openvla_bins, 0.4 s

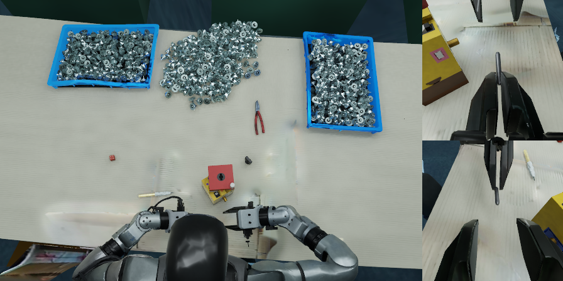R 47 229 1048, -88 15 44, -6 -98 21, 33. L -30 235 1067, 91 8 41, 0 98 -20, 4. Camera 1158, 1 -31 -95

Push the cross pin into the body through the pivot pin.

128 128 128 128 128 128 106 128 128 128 128 128 128 0
